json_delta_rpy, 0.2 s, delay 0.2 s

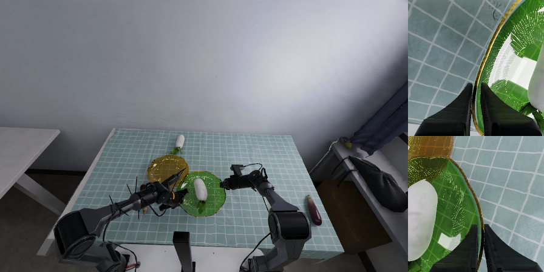R 337 -152 118, 27 57 -77, 36 -81 -47, 6. L 235 60 118, 24 -27 -93, 48 -80 35, 9. Camera -110 -38 927, 70 -1 -71, 3 -100 3

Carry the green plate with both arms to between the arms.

{"right": {"position": {"x": -15.3, "y": 9.3, "z": -1.7}, "rotation": {"roll": 0.0, "pitch": -0.1, "yaw": 0.7}, "grip": 0.00}, "left": {"position": {"x": -18.7, "y": 8.5, "z": -1.3}, "rotation": {"roll": 0.0, "pitch": 0.0, "yaw": 0.8}, "grip": 0.00}}
